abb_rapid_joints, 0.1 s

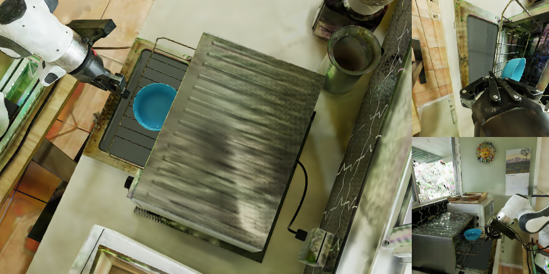R joints -7 -49 52 -166 42 159 89, 383 210 154, 57 5 -82, 81 12 57, 0. Camera 755 -52 1372, -12 21 -97, 88 48 0
MoveAbsJ [-7.0,-48.5,52.2,-166.0,42.1,158.5,89.5], vmax, fine, tool0;
g_MoveTo 0.2;

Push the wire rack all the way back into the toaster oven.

MoveAbsJ [-13.4,-36.2,56.8,-162.5,43.0,172.3,87.6], vmax, fine, tool0;
g_MoveTo 0.4;
